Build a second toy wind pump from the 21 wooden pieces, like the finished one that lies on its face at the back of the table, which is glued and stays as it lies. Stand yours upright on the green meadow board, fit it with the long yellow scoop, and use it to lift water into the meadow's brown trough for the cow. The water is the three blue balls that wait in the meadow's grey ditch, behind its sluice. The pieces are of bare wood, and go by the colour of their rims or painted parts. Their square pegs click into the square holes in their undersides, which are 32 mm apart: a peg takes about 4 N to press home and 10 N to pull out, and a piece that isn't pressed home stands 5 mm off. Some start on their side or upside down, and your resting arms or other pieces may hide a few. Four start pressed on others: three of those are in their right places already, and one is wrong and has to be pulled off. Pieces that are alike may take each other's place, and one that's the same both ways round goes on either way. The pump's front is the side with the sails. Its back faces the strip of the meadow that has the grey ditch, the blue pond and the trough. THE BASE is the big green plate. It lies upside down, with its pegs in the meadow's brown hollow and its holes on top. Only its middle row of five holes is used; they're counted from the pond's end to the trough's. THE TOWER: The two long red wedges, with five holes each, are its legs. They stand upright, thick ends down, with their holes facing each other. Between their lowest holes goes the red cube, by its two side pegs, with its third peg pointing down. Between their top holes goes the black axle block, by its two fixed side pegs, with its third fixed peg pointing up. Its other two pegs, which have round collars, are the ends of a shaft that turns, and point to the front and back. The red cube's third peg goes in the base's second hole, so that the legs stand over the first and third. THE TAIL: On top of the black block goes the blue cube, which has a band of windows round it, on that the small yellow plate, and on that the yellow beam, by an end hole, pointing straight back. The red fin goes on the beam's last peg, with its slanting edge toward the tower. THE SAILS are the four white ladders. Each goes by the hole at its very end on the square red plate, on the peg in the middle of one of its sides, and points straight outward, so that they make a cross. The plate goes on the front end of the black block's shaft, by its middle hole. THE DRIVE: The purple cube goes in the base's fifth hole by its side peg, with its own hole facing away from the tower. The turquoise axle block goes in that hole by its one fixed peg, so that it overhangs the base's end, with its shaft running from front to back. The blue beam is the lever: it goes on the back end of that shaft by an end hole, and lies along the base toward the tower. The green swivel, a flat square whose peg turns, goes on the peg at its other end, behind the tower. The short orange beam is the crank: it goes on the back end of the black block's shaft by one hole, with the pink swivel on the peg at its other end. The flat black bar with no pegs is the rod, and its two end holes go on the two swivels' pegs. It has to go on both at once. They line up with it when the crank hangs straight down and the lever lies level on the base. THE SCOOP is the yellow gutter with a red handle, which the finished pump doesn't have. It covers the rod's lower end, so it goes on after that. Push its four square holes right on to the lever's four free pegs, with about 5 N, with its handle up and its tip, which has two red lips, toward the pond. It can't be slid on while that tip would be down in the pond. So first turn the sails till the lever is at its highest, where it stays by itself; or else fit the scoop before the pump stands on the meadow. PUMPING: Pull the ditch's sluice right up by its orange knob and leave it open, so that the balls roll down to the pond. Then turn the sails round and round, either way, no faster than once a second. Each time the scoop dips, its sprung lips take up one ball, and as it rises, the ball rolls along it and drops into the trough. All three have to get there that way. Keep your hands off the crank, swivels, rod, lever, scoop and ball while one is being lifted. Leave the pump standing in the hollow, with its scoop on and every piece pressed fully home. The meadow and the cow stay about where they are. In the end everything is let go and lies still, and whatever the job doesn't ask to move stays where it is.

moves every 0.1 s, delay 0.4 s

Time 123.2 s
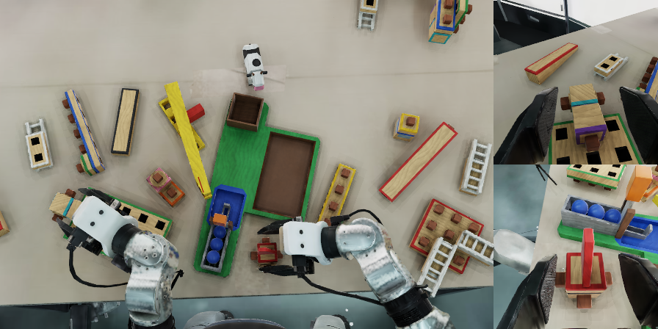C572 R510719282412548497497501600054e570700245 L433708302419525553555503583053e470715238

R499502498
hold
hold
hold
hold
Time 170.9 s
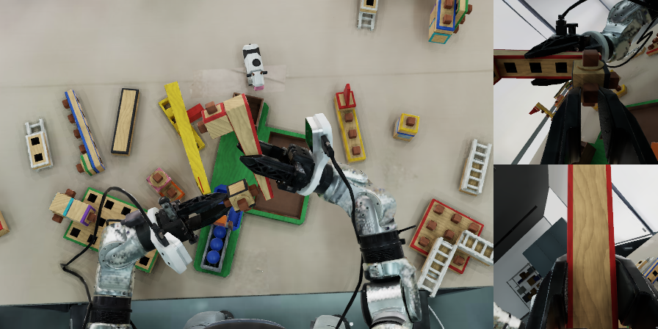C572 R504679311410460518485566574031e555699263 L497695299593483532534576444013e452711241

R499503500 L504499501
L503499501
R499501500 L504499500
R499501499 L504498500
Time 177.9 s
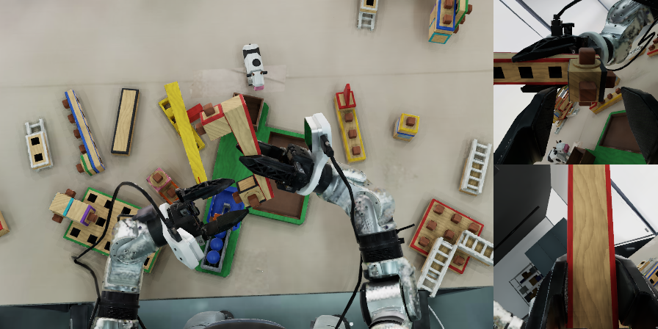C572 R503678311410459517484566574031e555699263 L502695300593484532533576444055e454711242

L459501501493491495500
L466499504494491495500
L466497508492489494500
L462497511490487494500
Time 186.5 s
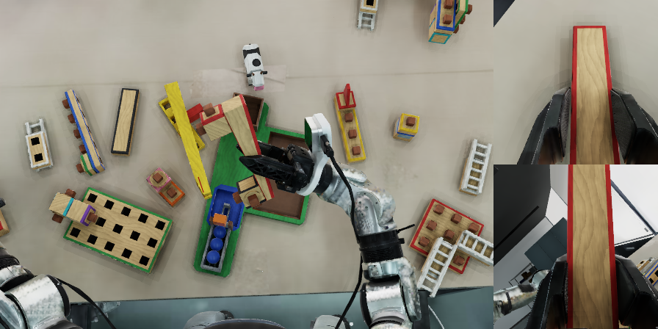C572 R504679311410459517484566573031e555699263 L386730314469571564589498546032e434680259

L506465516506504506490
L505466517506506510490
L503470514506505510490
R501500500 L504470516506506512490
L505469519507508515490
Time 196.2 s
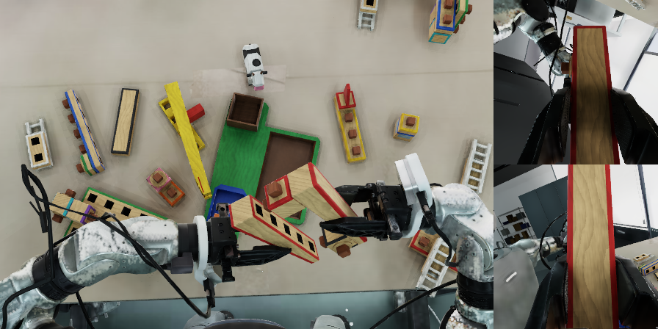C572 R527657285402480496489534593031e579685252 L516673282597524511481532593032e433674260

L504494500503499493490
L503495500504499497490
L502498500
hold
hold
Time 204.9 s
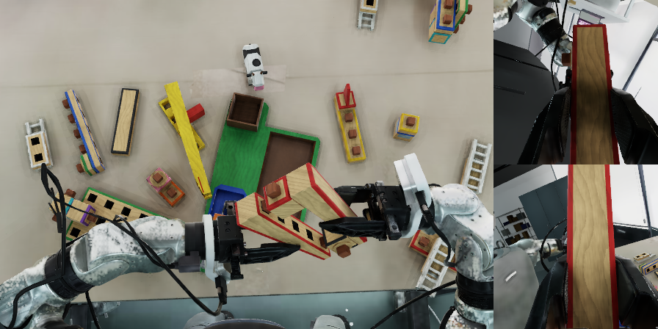C572 R527657285402480496489535593031e579685251 L519671283598513512485531594031e434678261

L498502498
L499503499
L499503499
L499503499
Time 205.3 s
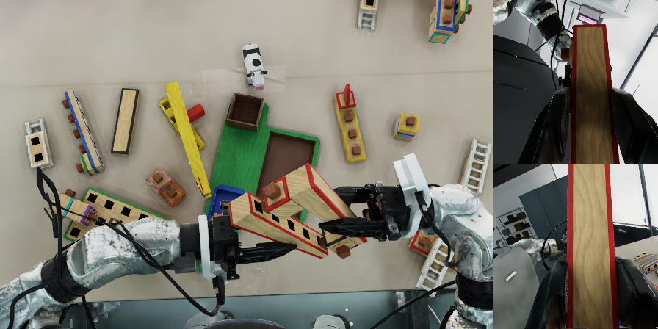C572 R527657285402480495488536593031e579685251 L518671283599510513485532593031e433679260

L499503499
L499503499
hold
hold
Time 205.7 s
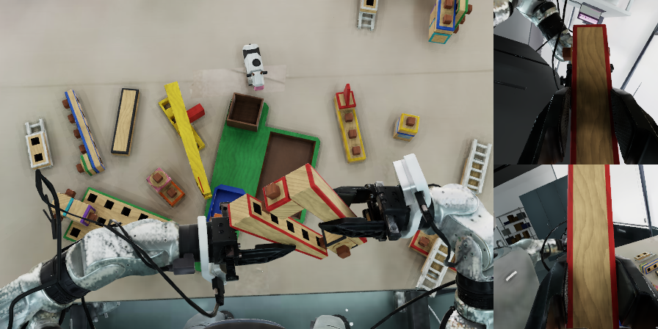C572 R527657285402480495488536593031e579685251 L518671283599510513485531594031e433679259

hold
hold
L500500499
L500500498499500500490
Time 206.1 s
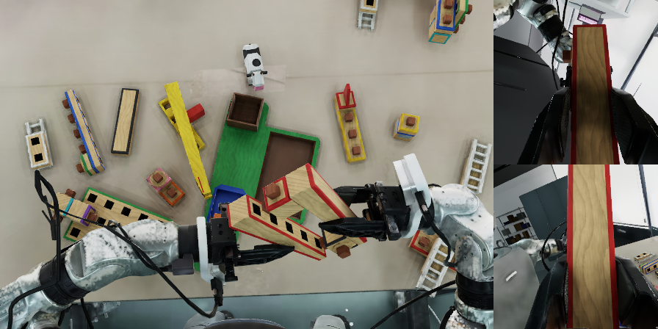C572 R527657285402480495488535593031e579685251 L517671283599511512485531594031e433679259

L500500498
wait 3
L501499500
R500500501 L503498499499500499490
L503498500
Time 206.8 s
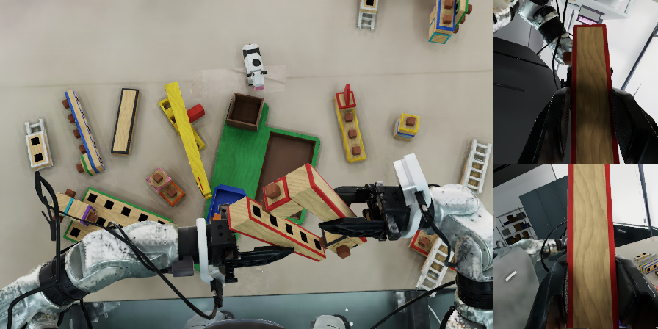C572 R527657285402480495488535593031e579685251 L517672282599511513484531594031e433679259

R500500501 L503497500
R499500500 L502496499
L502495497500500499490
L502496497
R499500499 L501495497
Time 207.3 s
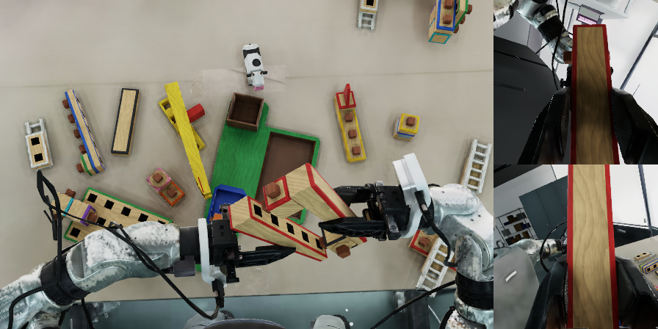C572 R527657285402480496488536593031e579685251 L518671282599511513484531594031e433679259

L502497499
R499501499 L503499500
L504501502
L503502503
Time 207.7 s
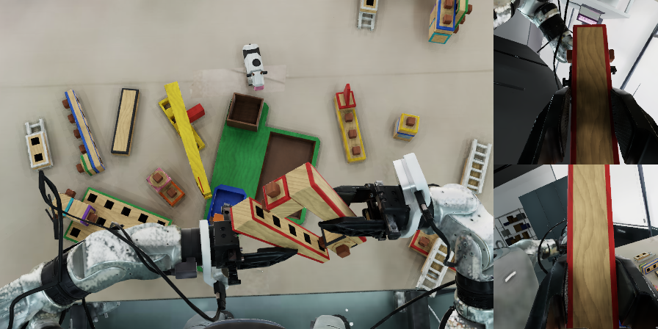C572 R527657285402480496489536593031e578686252 L518671282599511513484532593031e433679259

L501500506
L500498508
L499497508
L497495507
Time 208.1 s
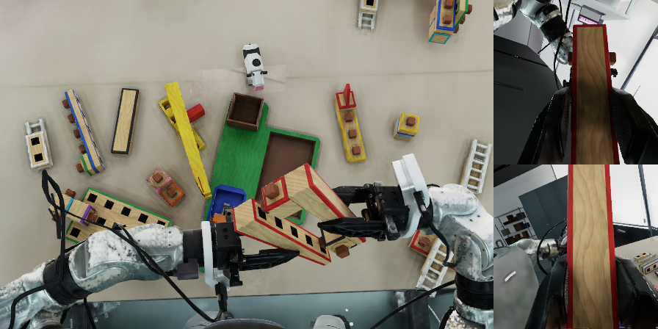C572 R527657285402480496489535593031e578686252 L519671281599511512485533593031e434679260

L497493506502498499490
L497491503502498498490
L499491500
L499492498
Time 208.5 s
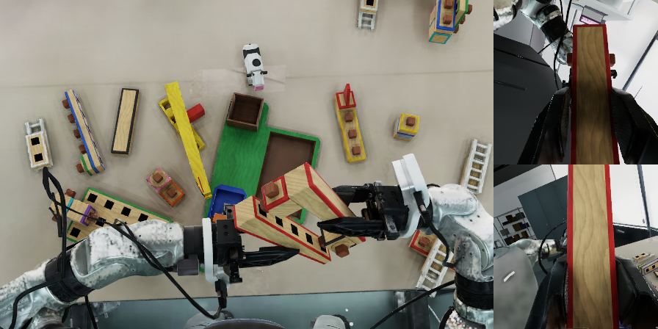C572 R527658285402480496489535593031e578686251 L519672282599511511486533593031e434679260

L501494498
L503495498
L504497500
R501499501 L504498502
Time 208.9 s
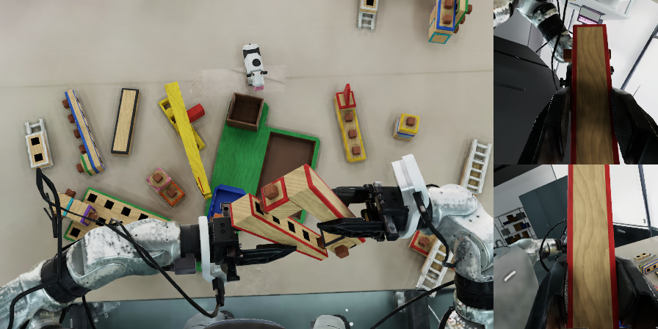C572 R527658285402480495488535593031e578686251 L518671283599511513484532593031e433679260

R501499501 L503498502
R501499502 L503498502
R501499502 L502498501
L502498501
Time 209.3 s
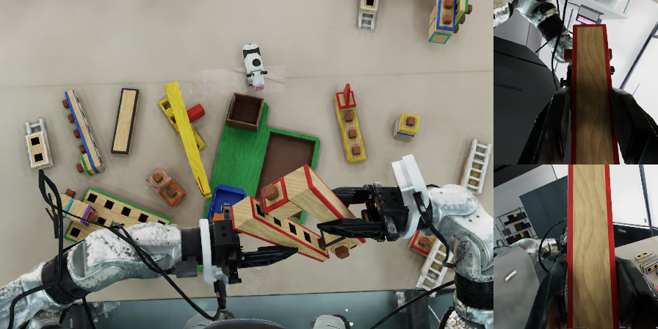C572 R527658284402480495488535593031e578686251 L518671282598511514484532593031e434679260

L502498500
L502498500
L501498500
hold
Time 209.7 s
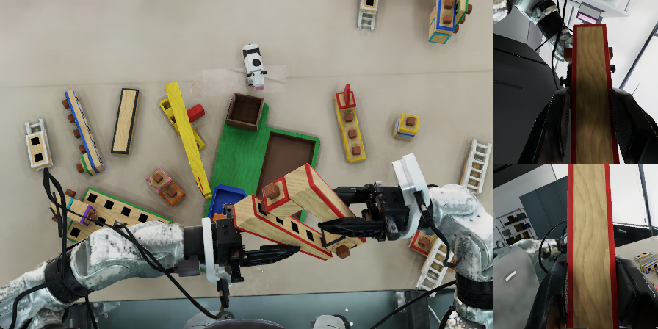C572 R527658285402480495488536593031e578686251 L519671283599510514484532593031e434679260

hold
hold
hold
hold
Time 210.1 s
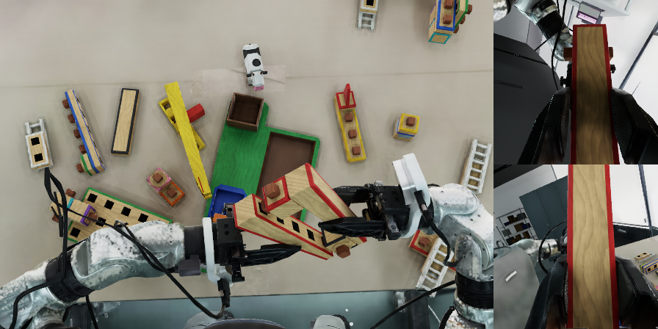C572 R527657285402480495488536593031e578685252 L519670283599509514484532593031e434679260

R499500500
R499501499
L500499501499500502490
L501499501499501503490
L501498501498501504490
R499502498 L502497501499501504490
R499502498 L502497501499501503490
R498502498499499499490 L501497501
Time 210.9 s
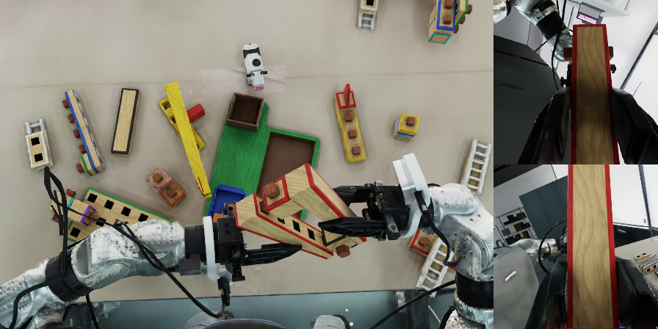C572 R527657285402480495488535593031e578685252 L519670283599511513484531594031e434679261

R498502498 L501498501
R498502498 L501498500
R498502498 L500498501
R498502498 L500498500
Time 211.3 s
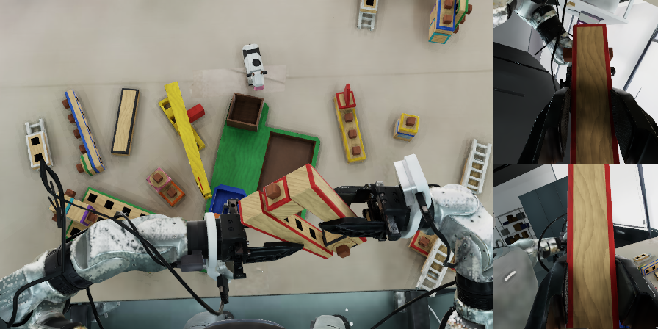C572 R527657285402479496489534593031e578686251 L520670283598515512484530594031e435676263

R498502498 L500497501
R498502498 L500497501
R498502498 L500498501
R498502498 L500497500
R497503497 L502495502
R496504497498498499490 L503493503501500497490
R496505496498497498490 L504492503501500497490
R495505495498496498490 L503490503501499496490
R496505496498497498490 L502491503501499497490
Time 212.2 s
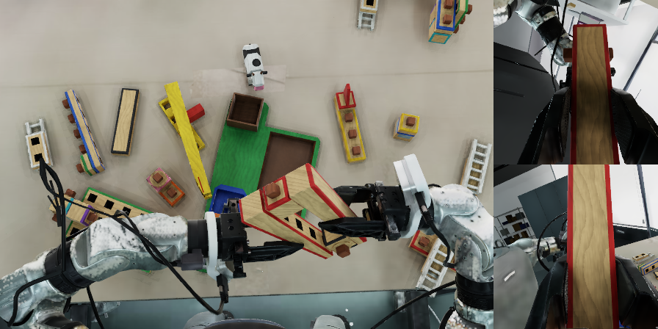C572 R527657285402480496489535593031e578686251 L520670283598516511484531594031e435676263

R496504496498497498490 L502491504501499497490
R496504496498497498490 L502492503501499497490
R496504495498497498490 L502492503501499497490
R496504495498497498490 L502492503501499497490
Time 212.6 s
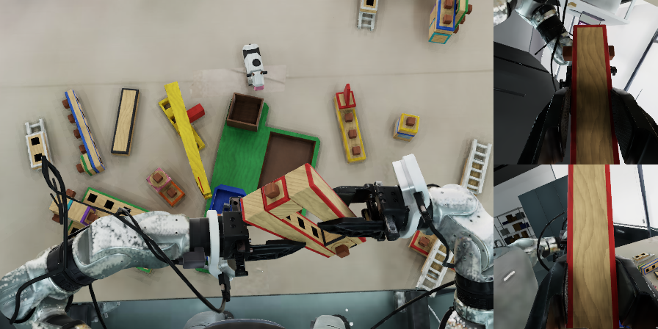C572 R527658285402480496489535593031e578686251 L521669284598515511485531594032e436676264

R496504495499497498490 L502492503501499497490
R496504495499497498490 L502492503501499497490
R496504495498497498490 L502492503501499497490
R496504495498497498490 L502492503501499497490
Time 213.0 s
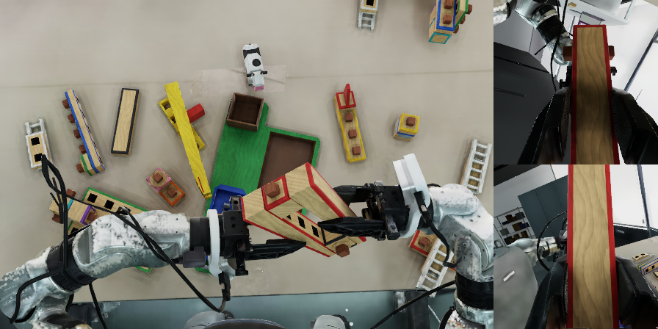C572 R527657285402480496489535593031e578686251 L521669284598516511485531594032e436676264

R496504495498497499490 L502492503501498497490
R496504495499497499490 L501492503501498497490
R496504495499497499490 L501492502501499497490
R498503497 L500494502
R499502498499499499490 L500497501500499499490
R501500500500499500490 L499500500
R501500500 L499500500500500500490
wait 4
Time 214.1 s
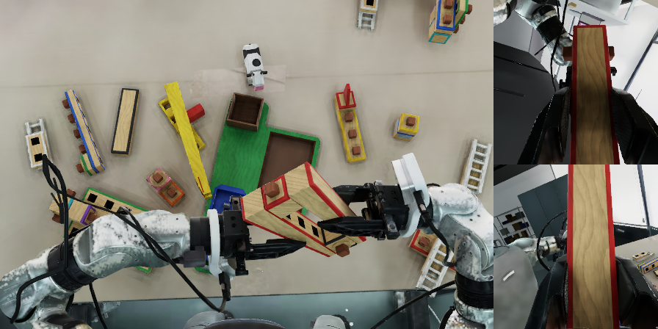C572 R527658285402481496489535593031e578685252 L521669284598515511485532594031e436676264

R501500500500500500521
R501500500500501500520
R501500501500501500516
L499500502
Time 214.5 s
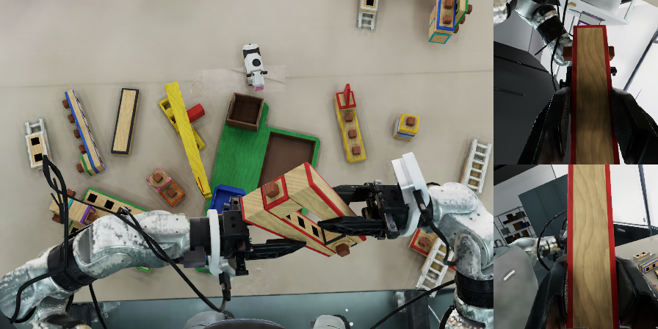C572 R527658285402481495489535593031e578685252 L521669284598515511485532594031e436676264

L499500502
hold
hold
hold
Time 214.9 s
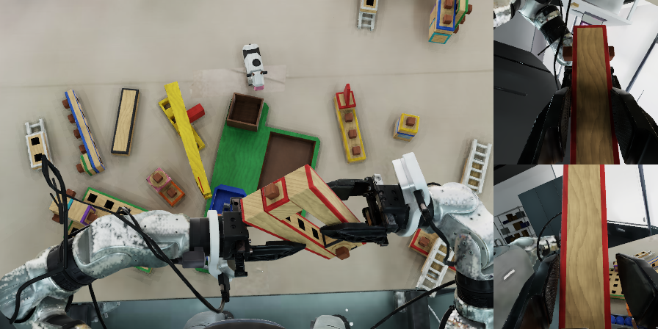C572 R527658285402481495489535593050e578685252 L521669283598515509486532594032e436676264

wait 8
R505501500 L496499499495501500490
R510502500 L493498497489502500490
R516502501 L489496496483503499490
R518503502 L487493495481504499490
R517501499503501499500 L485492495479504499490
